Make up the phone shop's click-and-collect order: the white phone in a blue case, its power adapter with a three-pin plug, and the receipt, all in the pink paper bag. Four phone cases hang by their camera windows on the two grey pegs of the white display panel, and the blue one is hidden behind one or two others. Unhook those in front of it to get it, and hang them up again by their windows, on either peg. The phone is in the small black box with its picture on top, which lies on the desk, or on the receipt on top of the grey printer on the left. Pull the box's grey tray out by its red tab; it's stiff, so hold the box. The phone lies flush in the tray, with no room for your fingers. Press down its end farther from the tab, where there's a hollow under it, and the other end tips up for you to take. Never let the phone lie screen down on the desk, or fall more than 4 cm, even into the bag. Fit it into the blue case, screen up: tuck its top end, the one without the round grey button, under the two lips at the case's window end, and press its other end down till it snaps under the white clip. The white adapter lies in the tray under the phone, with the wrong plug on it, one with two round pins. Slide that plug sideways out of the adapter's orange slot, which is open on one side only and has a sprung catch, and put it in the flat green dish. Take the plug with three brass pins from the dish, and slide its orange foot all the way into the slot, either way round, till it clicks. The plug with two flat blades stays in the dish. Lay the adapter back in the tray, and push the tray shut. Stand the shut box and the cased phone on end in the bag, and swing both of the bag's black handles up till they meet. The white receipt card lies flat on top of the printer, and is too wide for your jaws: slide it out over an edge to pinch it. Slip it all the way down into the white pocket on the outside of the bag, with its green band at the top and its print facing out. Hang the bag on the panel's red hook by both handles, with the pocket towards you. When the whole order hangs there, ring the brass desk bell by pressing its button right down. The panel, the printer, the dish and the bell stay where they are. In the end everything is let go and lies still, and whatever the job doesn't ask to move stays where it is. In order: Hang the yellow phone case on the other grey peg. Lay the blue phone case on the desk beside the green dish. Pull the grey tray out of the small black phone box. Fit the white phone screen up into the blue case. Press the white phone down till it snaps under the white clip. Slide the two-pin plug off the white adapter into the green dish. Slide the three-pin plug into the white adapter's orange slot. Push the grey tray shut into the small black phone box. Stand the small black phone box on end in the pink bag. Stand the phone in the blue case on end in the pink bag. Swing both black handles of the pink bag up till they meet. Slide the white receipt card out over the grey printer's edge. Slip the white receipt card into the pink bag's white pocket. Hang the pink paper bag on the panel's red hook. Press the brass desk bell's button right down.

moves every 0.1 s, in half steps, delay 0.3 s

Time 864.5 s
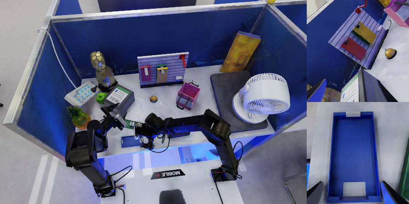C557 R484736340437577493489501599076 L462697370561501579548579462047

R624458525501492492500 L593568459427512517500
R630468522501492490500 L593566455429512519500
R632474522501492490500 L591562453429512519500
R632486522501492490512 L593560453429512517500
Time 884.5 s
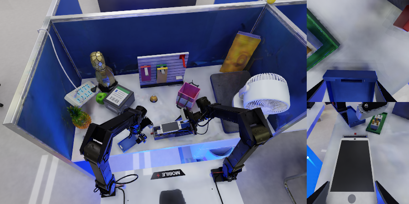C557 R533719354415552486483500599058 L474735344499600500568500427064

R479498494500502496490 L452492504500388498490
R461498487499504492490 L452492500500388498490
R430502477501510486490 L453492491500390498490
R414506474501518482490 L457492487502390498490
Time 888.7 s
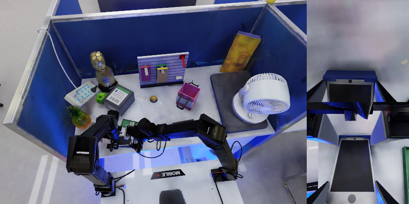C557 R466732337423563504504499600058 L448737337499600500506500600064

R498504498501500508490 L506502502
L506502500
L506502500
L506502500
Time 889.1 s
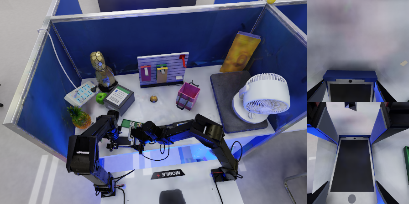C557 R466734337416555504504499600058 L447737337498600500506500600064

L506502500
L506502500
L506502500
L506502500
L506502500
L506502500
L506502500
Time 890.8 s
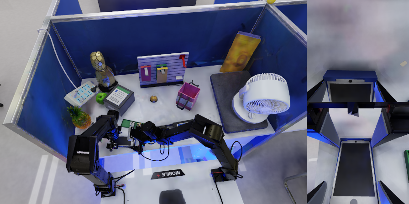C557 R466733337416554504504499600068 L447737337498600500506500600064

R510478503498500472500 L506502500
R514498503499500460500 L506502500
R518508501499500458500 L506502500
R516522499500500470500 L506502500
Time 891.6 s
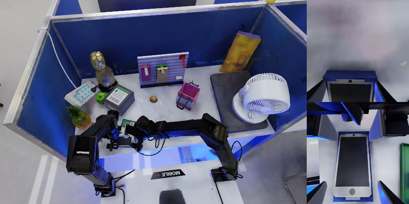C557 R469731337432573503505501600068 L447737337498600500506500600064

R508536497502498500480 L506502500
R506524498504498498480 L506502500
R506520498 L506502500
R506520498 L508502499
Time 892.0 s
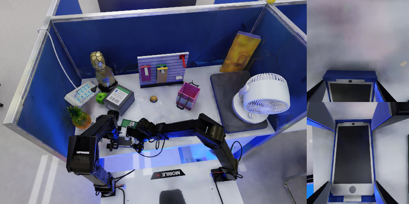C557 R469735337431573503505501600057 L447737337498600500506500600064

R506520496 L508502499
R504506498 L506502500
R500490500 L506502500
R506476500 L508502499
R512462499 L508502499
R510466499 L506502500
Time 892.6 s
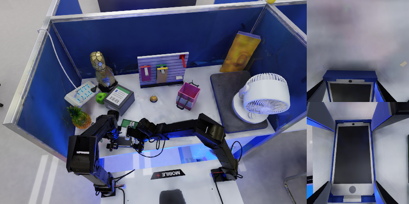C557 R469735337432573503505501600057 L447737337498600500506500600063

R502476500504498502482
R500494500
hold
R500500500
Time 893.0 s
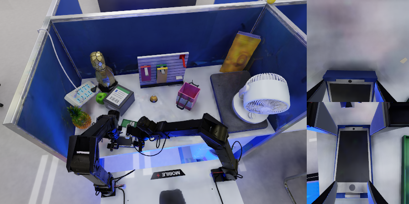C557 R470730337433574503505500600037 L448737338499600501507500600063

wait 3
R500498500
R502496500
hold
R500496500
R498496500
R498496500
R500496502
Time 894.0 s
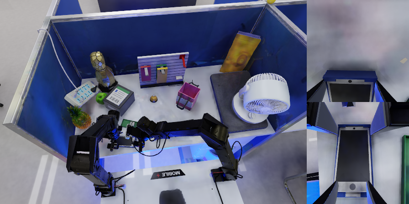C557 R470731337433574503505500600037 L448737338499600501507500600063

R500496502
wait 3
R500514502
R498526502
R500534500
R504538498
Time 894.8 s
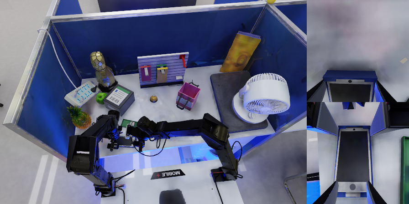C557 R470730337432574504505499600037 L448737338499600501507500600063

R506534496
R506532496
R506524496
R506522498
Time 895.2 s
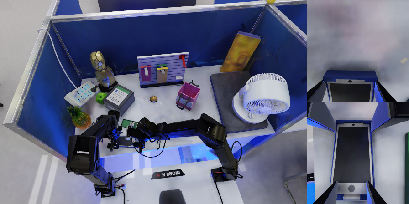C557 R470735337432573504505499600037 L448737338499600500507500600063

R508522495498502494500
R508522495498502494500
R510522495498502494500
R510522495498502494500
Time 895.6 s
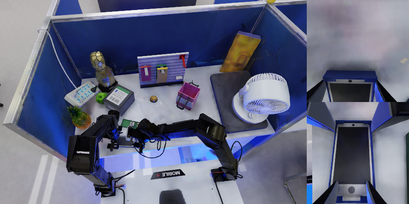C557 R470735337430572504505499600037 L448737338499600500507500600063

R510520495497502492500
R510520495497500492500
R510518495497500492500
R512518495498500494500
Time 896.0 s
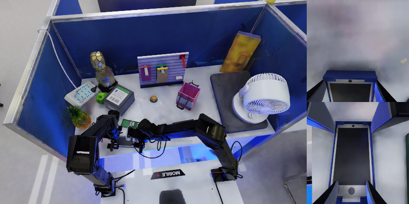C557 R470735337430571504505499600037 L448737338499600500507500600063

R512518495498500494500
R510518495498500494500
R512518495497500492500
R512518495497500492500
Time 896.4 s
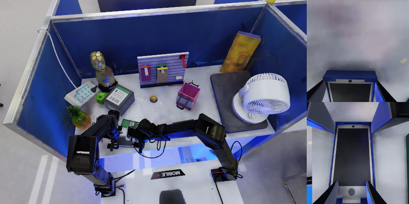C557 R469735337430571504505499600037 L448737338499600500507500600063

R512518495497500492500
R512518495497500492500
R512518495497500492500 L502502500500500498516
R512518495497500492500 L502502500500500498516
R512518495497500492500 L502502500500500498514
R512518495498500494500 L500496500
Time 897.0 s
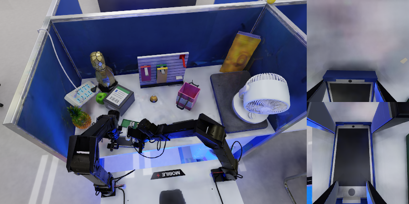C557 R469735337430571504505499600037 L448737338499600501507500600064

R512518495498500494500 L500496500
R512516495498500494500 L500496500
R512518495497500492500 L500496500
R512498497497500492500 L500476500
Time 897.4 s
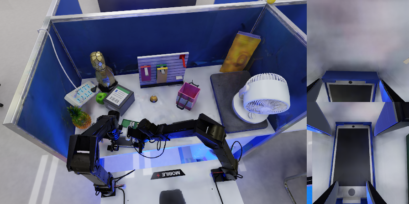C557 R469735337430571504505499600037 L449738337500600500506500600078

R510476497497500492500 L500458500500502500500
R529462506499498488500 L504452504504530504500
R543448515501494488500 L510460503505556508500
R568444531503488484500 L513464507509584511500
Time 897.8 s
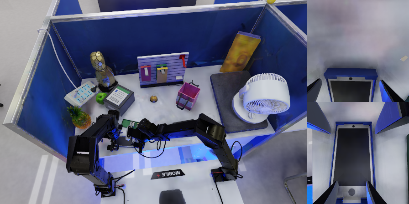C557 R471735337432574504505500600037 L449734338500600501506499600078

R585442540505482482500 L515466513513602513500
R601450541506480475500 L515466517515610515500
R605454538506478473500 L515464519515614515500
R601456537504478474500 L516464521517614517500
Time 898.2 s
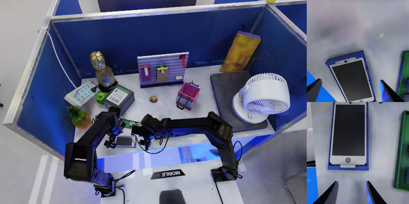C557 R483732340444583501502500600037 L451728339499600506541495591078

R597458539506478475500 L518464521517614517500
R579464532507482481500 L518466521517608515500
R558468526505486488500 L520468521515602513500
R519472517504490498500 L517474519513582509500
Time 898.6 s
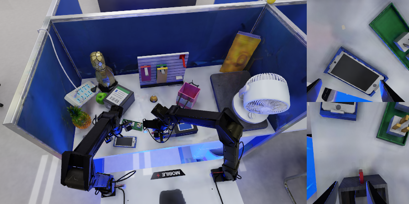C557 R506727347465594495489501599037 L454721342500598517593494536078

R499476512504496506500 L515480515511564507500
R487478509505498510500 L509488509506538504500
R487480509505498510500 L507494508504518502500
R485478509505498510500 L504498504502506500500
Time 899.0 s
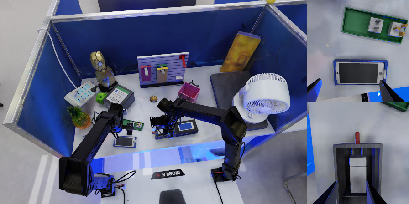C557 R515725349475597493484503599037 L456716344504597523599499485078

R487478509505500510500 L502498504
R486482507505500510500 L502498504
R490488505502500506500 L502498504
R494496500 L502498504
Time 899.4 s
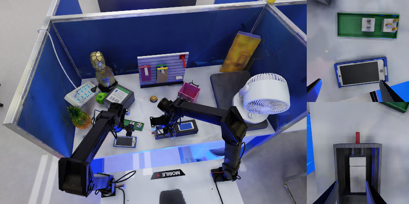C557 R515724350473596494483501599037 L457715345505597524597500478078

L502498504
L502498504
hold
hold
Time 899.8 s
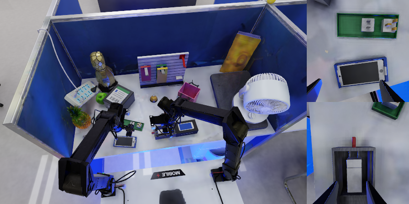C557 R514722351471596496483499599037 L457715345505597524597500477078

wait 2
R502514502
R502530502
R504542504
R504546506
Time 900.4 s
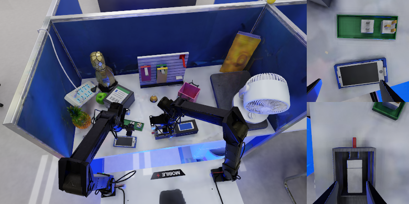C557 R513723350471596496483499599037 L457715345506597524597500477078

R504544506
R502542506
R502526506
R500512504
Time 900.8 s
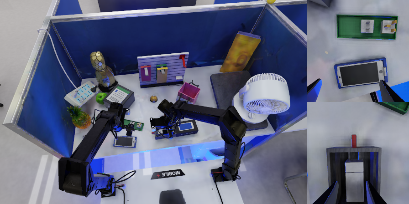C557 R514730351471596495484500599037 L457715345506597524597500477078

R500506502
R502506500
R502506502500498500463
R502504502500498500463
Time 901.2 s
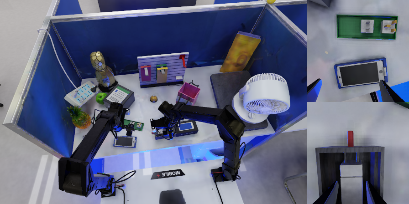C557 R514733351471596495484500599037 L457715345506597524597500477078

R502504500500500500476
R502504500500500500475
R502502502500500500475
hold
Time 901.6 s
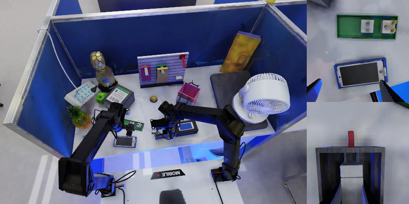C557 R514733351470595495483500599026 L457715345506597524597500477078

hold
R500482500 L512494501507514489470
R500460500 L524488500517530481470
R500438500498504504490 L536482501524546470482
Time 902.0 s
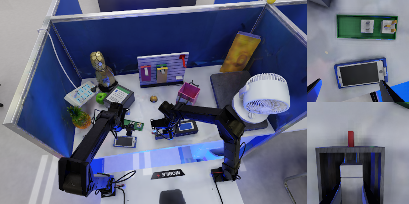C557 R514733351470595495483500599026 L457715345506597524597500477078

R496420498497506510490 L542478503528554466500
R489430493488516529490 L546476503531560464500
R483444489481528546490 L550474500533562463500
R477454490478534556490 L550474500533562463500
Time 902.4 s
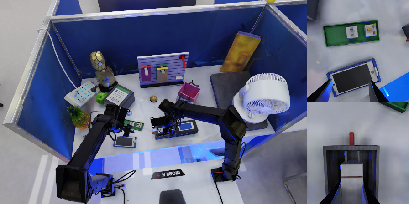C557 R514725351469595495484499599026 L463713346528591532589489455049

R469450494478534560490 L550472500533562461500
R464440495479534562490 L552470498533562461500
R461434493479534564490 L556468496533560461500
R461428493482528555490 L568458497533560459500
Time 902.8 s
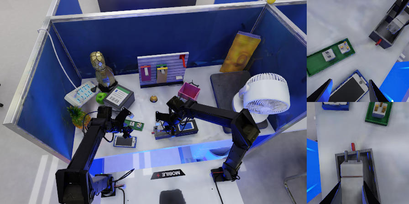C557 R513719350443582494502509600026 L471708346559574532563482424049

R462424495484524549490 L578450496533560459500
R472442498490514531490 L576450494529552464500
R484466497495504516490 L568454493524542470500
R492482499499500508490 L540470493513524481500
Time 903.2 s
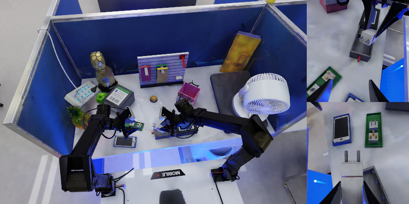C557 R508710348419559500517522596026 L482703347583552518528488405049

R494484496 L516486493503510490500
R494484498 L504494494
R494484498 L502494496
R496486498 L502494496
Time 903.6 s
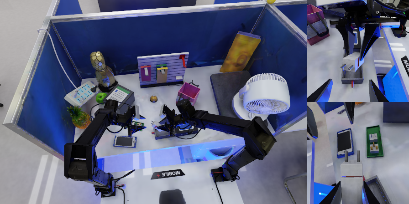C557 R506708348416555501518525595026 L491698347591541507509496400049

R496490500 L502494496
R496494500 L502496496
hold
hold
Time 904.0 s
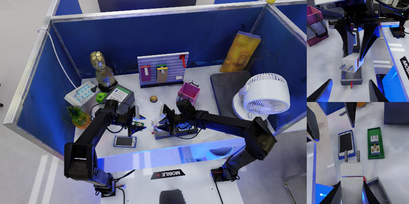C557 R506706348415553501517526595026 L491697347591540506509495400049

hold
hold
L505506508490512497500
L511510515481524493500
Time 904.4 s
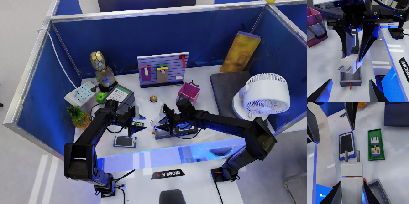C557 R505706348415553501517526595026 L491697346592539506508495400049

L517516515469534492500
L519516511465540491500
L526514498473530492500
L533510484485518493500
L539504485496508496500
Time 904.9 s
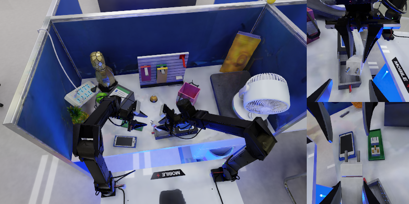C557 R505706348415553501517526595026 L493699351593535487494482402049

L537508489
L521508492
L508500497
L502496500
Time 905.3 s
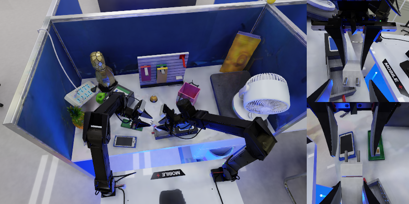C557 R505706348415553501517526595026 L500702350592530474481474405049

hold
L500496498500500500460
L500496498500500500460
L500498498500500500465
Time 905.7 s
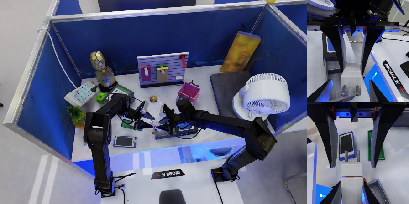C557 R505706348415553501517525595026 L501703349592530473481473405049

L500500498500500500476
L500500500500500500476
L500500500500500500476
hold
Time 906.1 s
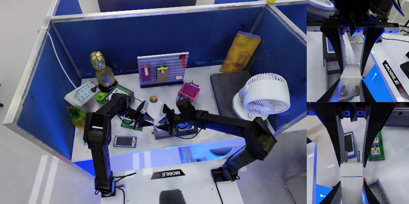C557 R505706348415553501517526595026 L501702349592530473481474405025

hold
L499500488496498502490
L498498478490494505490
R502500504 L496498472486494505490
R505502510 L498498470484494507490
R505504514504506496490 L497498466482494507490
R505504520506508496490 L497498462481494507490
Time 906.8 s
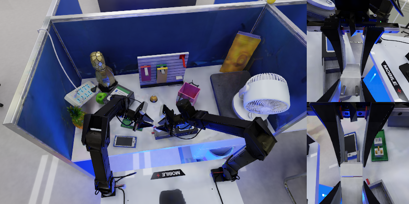C557 R505705346414551497513528595026 L500702347592530476485471405025

R508506525506512494490 L497498458479494508490
R508508529508514493490 L498498452475496508490
R511508535510516493490 L499500462477498508490
R503500512 L499504482486500505490
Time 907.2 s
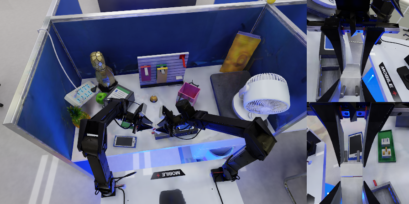C557 R504704342414550492508531595026 L499701343593532480490468406025

R490494475494488504490 L500506498
R492494475494488504490 L500506500
R497498484496492502490 L500506500
R499500490 L500506500
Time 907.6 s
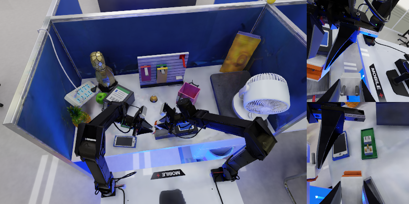C557 R506706350416554505521524595026 L500700338592531477492457410025

R500502494 L500506500
R500502496 L498504500
hold
hold
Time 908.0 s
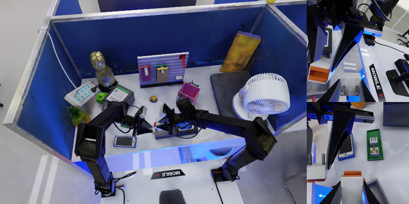C557 R505706348415553501517525595026 L500700338592531477492457410025

hold
hold
L483512511501488512490
L466522525500478526490
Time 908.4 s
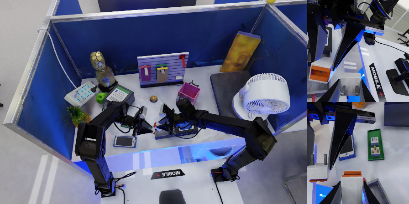C557 R505706348415553501517525595026 L500701338592532476492457410025

L445532542499466540490
L434540553498458548490
L426546556496452552490
L424544556496450552490
L422544556496450552490
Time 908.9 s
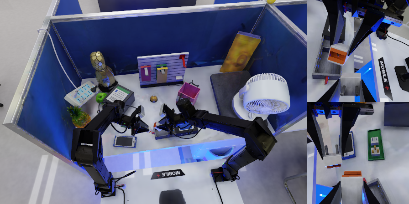C557 R505706348415553501517525595026 L491706344586551492516458411025

L422544558498450552490
L420544558498450554490
L420540558498450554490
L420538558500452552490
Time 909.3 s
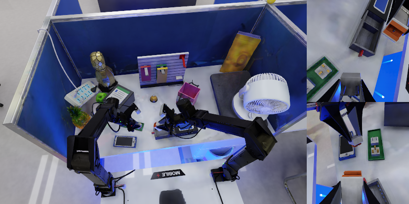C557 R505706348415553501517525595026 L477714353563577512554468422025

L420538558500452550490
L441536544501464538490
L460534531504474526490
L481534519503486512490
